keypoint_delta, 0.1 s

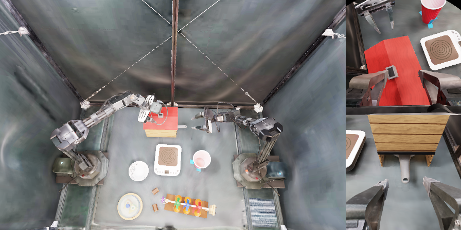R 148 1141 494, -91 41 -1, -1 0 100, 50. L -67 1009 473, 55 83 -10, -33 11 -94, 56. Camera 1233, 2 90 43, 100 -2 0

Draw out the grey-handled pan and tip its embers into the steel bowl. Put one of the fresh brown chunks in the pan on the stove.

R489530499498499501502500510 L504491483484505494509496492
